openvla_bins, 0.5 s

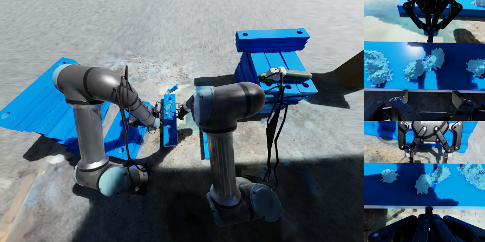R -36 -35 1000, -45 40 80, -6 -91 41, 0. L -169 -22 1015, 53 32 78, 6 91 -42, 88. Camera 940, -5 -41 -91

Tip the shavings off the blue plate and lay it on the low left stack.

125 106 96 130 129 132 0 125 104 98 127 129 133 255
